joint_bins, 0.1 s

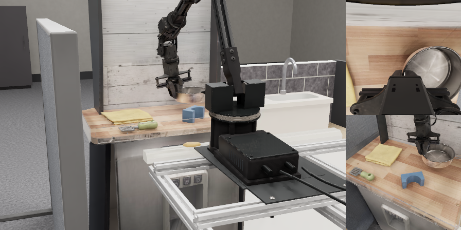R joints 1 29 7 -10 57 6, 366 -2 48, 3 -16 -99, 5 -99 16, 5. Camera -677 332 273, 92 -29 -25, -30 -95 0

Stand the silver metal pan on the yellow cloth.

142 129 127 129 129 140 0
